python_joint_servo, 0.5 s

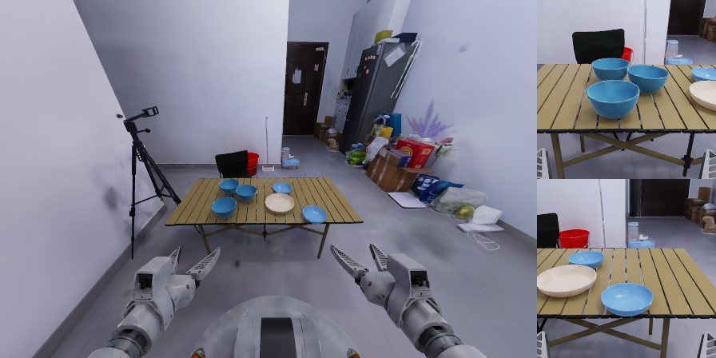R joints -127 2 8 -164 5 -17 6, 345 -247 193, 94 3 -34, 3 -100 0, 119. L joints 127 -2 -8 -163 -6 17 -6, 340 251 180, 93 -2 -36, -2 -100 2, 119. Base. Camera 37 25 630, 86 0 -50, 0 -100 0
right.servo_j([-2.214, 0.042, 0.134, -2.859, 0.086, -0.290, 0.113])
right.gripper.move(0.119)
left.servo_j([2.213, -0.041, -0.141, -2.838, -0.107, 0.290, -0.105])
left.gripper.move(0.119)
base.move(0.000, 0.000, 0.000)

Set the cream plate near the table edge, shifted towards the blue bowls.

base.move(0.025, 0.001, 0.000)
